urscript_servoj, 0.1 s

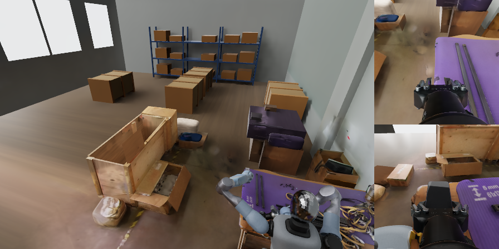R joints -126 -79 79 123 103 2 15, 271 206 34, 6 75 -66, 100 -9 0, 84. L joints -66 -34 102 -98 -139 31 -39, 623 311 115, 57 -1 -82, 1 -100 1, 42. Camera -922 442 1565, 84 27 -47, 31 -95 0
servoj([-2.2057, -1.3873, 1.3850, 2.1495, 1.7983, 0.0394, 0.2606]) # right
rq_move(48) # right
servoj([-1.1465, -0.5873, 1.7801, -1.7128, -2.4261, 0.5345, -0.6733]) # left
rq_move(152) # left

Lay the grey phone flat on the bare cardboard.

servoj([-2.2716, -1.3619, 1.4093, 2.1386, 1.7508, -0.0029, 0.2812]) # right
rq_move(150) # right
rq_move(151) # left
